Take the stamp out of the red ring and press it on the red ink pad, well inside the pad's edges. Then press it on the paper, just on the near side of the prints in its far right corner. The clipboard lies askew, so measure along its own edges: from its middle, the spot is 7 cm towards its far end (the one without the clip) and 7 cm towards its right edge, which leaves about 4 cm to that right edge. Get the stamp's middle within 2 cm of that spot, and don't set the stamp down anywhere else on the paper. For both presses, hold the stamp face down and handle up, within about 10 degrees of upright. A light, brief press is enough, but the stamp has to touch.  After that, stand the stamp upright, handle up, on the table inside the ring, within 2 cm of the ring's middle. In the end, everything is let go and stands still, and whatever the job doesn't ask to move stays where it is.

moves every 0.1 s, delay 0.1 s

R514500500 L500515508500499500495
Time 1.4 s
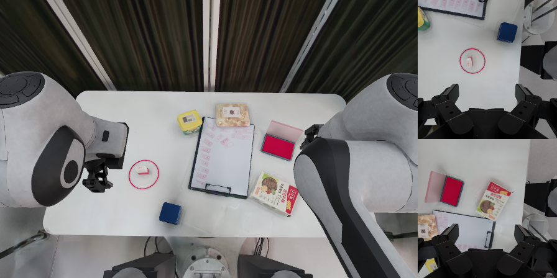C566 R562640294499600501500501400085e563556174 L439644293501600497499497400085e439555178

R528500501 L499530517501498500495
R552500501 L499556529501496500488
R571500501 L498578535500495500492
R575501502 L498594535499494500486
R572501503 L498602533499493500492
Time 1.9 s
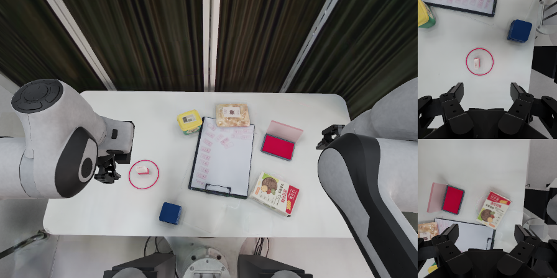C566 R578639293498600502498502400085e563556175 L439659302501600500501500400069e439552192

R557502504 L498598527499493500487
R545503505 L498592521499493500493
R528504505 L498574513499494500490
R517504505 L498559508500495500500
R510503504 L499536505500496500500
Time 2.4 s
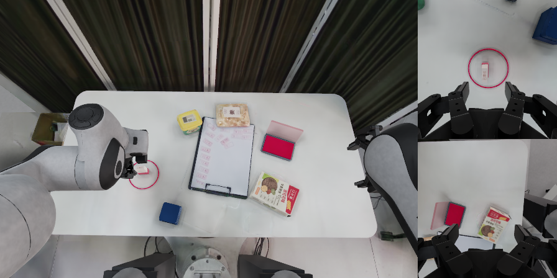C566 R592639294497600502498502400085e564555178 L439690308500600499507499400053e438549220

R508503503 L499519505501497500500
R508503503 L499507505
R507503502 L499502505
R506503502 L499501504
R505502501 L499502503
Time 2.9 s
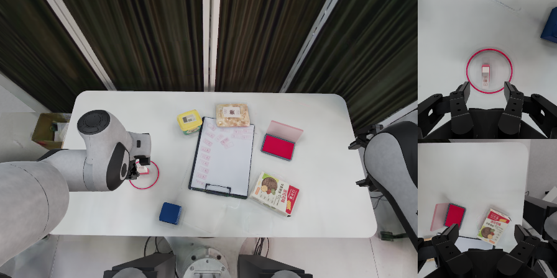C566 R593640294498600501499501400085e564554179 L439694309500600500509500400053e438550228

R503501501 L499502502
L500503501
L500503500
L501502500
L501502499
